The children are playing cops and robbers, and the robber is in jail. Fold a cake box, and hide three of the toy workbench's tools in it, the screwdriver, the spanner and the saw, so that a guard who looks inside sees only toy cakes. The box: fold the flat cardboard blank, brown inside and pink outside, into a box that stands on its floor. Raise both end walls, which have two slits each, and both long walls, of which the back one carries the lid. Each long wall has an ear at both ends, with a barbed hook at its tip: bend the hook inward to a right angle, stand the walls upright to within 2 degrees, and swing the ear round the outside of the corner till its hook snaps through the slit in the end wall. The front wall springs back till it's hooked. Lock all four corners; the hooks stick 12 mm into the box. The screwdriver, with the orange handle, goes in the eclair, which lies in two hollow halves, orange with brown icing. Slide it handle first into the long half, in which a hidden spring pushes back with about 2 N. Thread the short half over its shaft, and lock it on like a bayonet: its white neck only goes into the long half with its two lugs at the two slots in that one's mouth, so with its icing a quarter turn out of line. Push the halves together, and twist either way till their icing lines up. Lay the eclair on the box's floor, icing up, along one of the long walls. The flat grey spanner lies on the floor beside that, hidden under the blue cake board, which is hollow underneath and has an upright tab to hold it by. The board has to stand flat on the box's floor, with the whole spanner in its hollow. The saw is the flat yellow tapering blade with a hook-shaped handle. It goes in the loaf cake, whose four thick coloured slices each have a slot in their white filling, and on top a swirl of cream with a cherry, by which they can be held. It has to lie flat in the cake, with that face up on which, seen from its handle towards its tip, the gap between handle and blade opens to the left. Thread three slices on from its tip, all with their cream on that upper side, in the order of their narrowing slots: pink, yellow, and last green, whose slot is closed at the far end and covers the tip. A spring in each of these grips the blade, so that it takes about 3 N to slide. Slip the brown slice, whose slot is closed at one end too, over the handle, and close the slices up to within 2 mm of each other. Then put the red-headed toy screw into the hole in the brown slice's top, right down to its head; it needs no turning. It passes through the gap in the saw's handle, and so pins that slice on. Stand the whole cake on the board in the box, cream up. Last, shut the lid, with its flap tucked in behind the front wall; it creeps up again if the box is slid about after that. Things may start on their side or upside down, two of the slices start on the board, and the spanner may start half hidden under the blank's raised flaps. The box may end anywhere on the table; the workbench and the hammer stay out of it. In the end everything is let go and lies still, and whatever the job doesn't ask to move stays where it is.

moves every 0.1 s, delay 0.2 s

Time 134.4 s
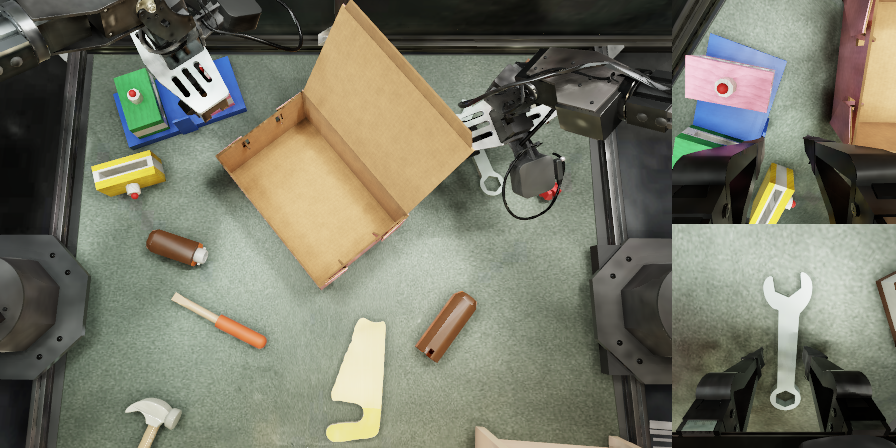C579 R558674312499600499593502536038 L457650318499600500436499577030

R503510496
R503507496
R504505496
R504503497
R504503496
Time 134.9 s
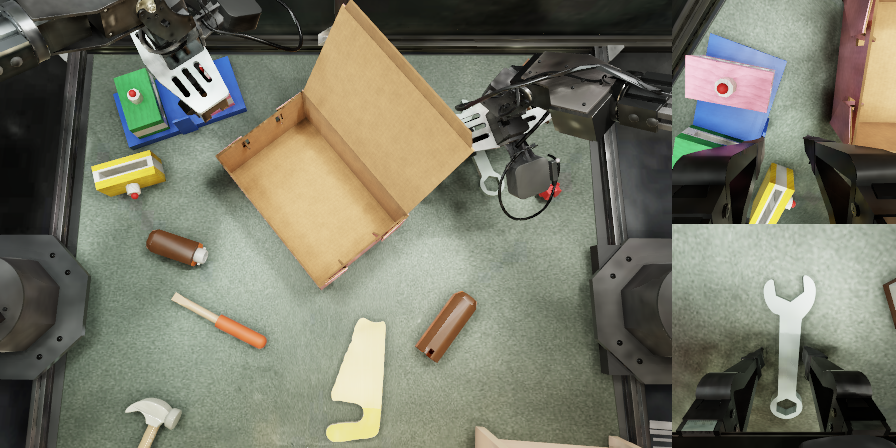C579 R558676313498600499593502536038 L457650318499600500436499577030

R503502496
R503502496
R503501497
R502501498
hold
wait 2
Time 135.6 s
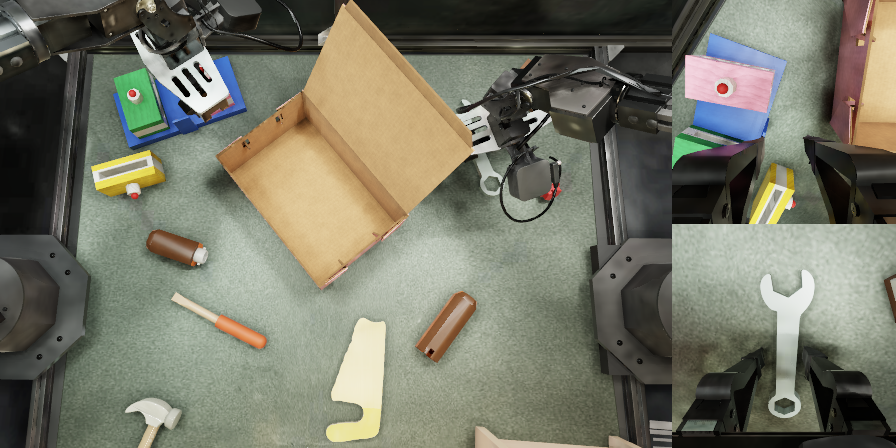C579 R559677312499600499593501536038 L457650318499600500436499577030

R500500500500500500463
R500500500500500500463
R500500500500500500476
R499499500500500500479
R500500499500500500479
R500500499500500500479
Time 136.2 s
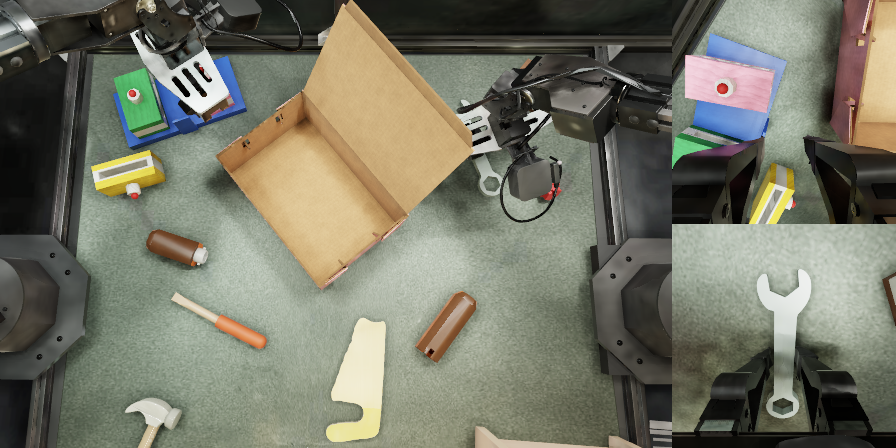C579 R559677312499600499593501536022 L457650318499600500436499577030

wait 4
R499490499
R498481498
R496464484501496500490
R493451472502492500490
R497450457503490500490
R505457449502490499490
R511462447502491498490
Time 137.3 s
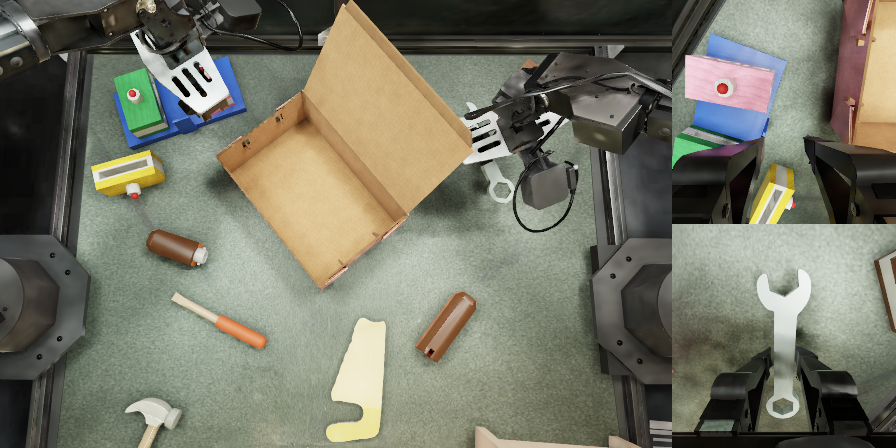C579 R559664302501600499591499541022 L457650318499600500436499577030

R513463447502491498490
R512469453502491498490
R509475460502492499490
R507478464501493499490
R505484473501494499490
